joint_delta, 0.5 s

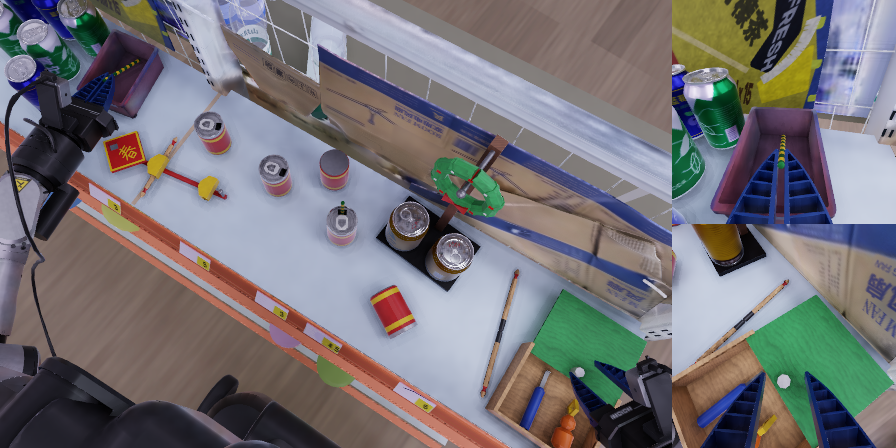R joints -4 -90 2 -102 62 -56 37, 395 -325 75, 38 52 -76, 81 -59 0, 40. L joints 14 45 31 -85 -77 -19 -33, 419 630 62, 96 21 -20, 22 -98 0, 6. Camera 201 4 843, 25 15 -96, 52 -85 0

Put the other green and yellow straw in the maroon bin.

R500500500500500500500501 L494494508508510488515522
